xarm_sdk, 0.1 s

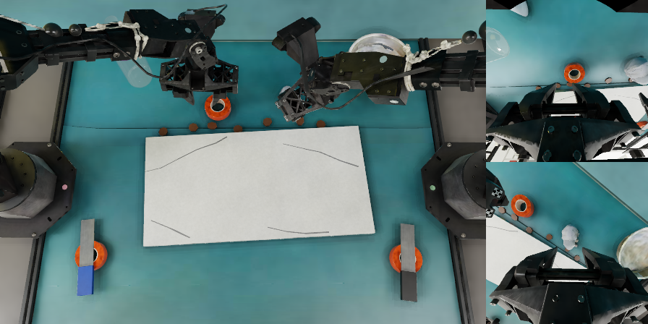R 185 -114 86, 27 17 -95, 58 -82 2, 60. L 196 98 68, -1 1 -100, -3 -100 -1, 38. Camera -172 3 792, 29 1 -96, 0 -100 -1
right.set_servo_cartesian([185.0, -114.4, 86.2, 178.7, -18.4, 35.6])
right.set_gripper_position(834)
left.set_servo_cartesian([195.7, 97.9, 67.8, -179.3, 0.3, -2.0])
left.set_gripper_position(533)

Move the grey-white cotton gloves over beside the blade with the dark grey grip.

right.set_servo_cartesian([197.3, -104.6, 95.1, 180.2, -20.2, 35.6])
right.set_gripper_position(850)
left.set_servo_cartesian([202.9, 92.2, 71.0, -180.0, -0.2, -2.3])
left.set_gripper_position(521)
